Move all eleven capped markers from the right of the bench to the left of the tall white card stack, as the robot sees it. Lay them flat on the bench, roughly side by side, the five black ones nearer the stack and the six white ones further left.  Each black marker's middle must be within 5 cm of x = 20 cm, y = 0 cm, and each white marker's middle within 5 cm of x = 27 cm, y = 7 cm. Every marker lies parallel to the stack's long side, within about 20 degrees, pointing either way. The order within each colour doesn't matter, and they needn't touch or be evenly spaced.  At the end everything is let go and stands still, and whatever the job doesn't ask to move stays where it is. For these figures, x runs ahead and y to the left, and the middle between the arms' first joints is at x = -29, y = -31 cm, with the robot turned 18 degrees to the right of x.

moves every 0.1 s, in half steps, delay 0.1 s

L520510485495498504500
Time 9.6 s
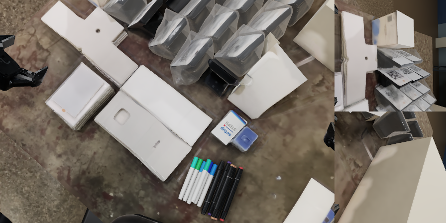C580 R609724284508559581599500490107e556689173 L421725327555559559573500432107e410686211

L539522470491498508500
L555528461489498509500e492490466
L554528459489498509500e483486470
L553530455489500509500
L553530457489500509500
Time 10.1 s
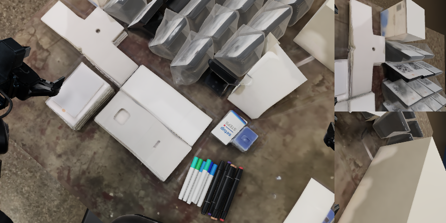C580 R609724284508559581599500490107e556689173 L433732318546569555576501435107e410684206

L554528459488498507500e492492486
L555526461488498507500e485492491
L552528458487500510500
L554526459489500509500
L555526461488498507460
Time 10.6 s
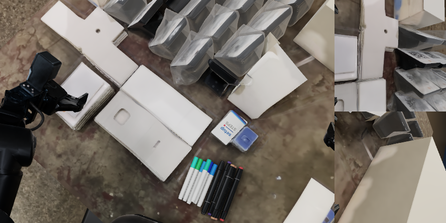C580 R609724284508559581599500490107e556689173 L444738310539578549577501437107e410684204

L555526461488498507460e500502504
L556524463490498507460e498502510
L553524462491500508460
L556524463488500507461
L558524464488498507472
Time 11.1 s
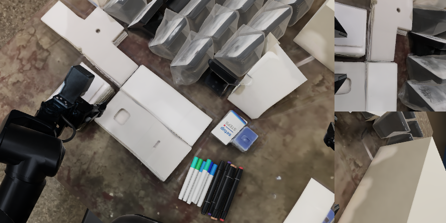C580 R609724284508559581599500490107e556689173 L456745299532585541579500439039e413685205

L557522466490498507488
L558524462488498507500e528512514
L553526462488498507500e528510514
L555522465490500507500
L556520463490498507500
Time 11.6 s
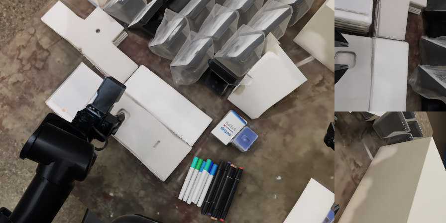C580 R609724284508559581599500490107e556689173 L468752290524591534581501441027e422688207

L558518462491498504500
L559514459493500503500
L556512458494500502500
L559508459
L558506457e520500491
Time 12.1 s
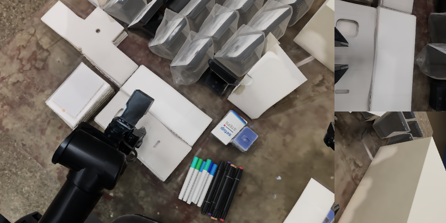C580 R609724284508559581599500490107e556689173 L482755281520593530582501442027e431689205

L556504454
L550502459
L552502458
L554502459
L554502459498500501500
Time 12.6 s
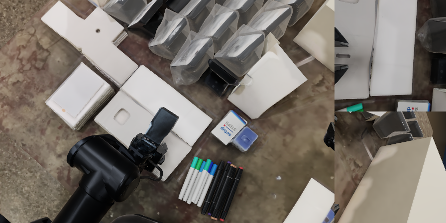C580 R609724284508559581599500490107e556689173 L496755271520593529582500442027e434689204

L555500461
L554502464496500502500
L555502461494498502500
L554502464494498502500
L554504464494498501500
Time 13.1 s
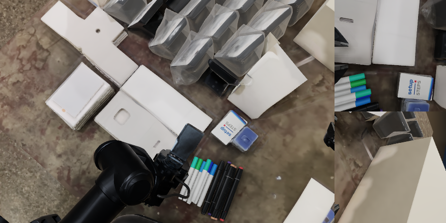C580 R609724284508559581599500490107e556689173 L509755260518595526583499444027e437690208

L554506464490496502500
L553506462488494503500
L554506464488494503500
L555506461488494503500
L554506464488494503500
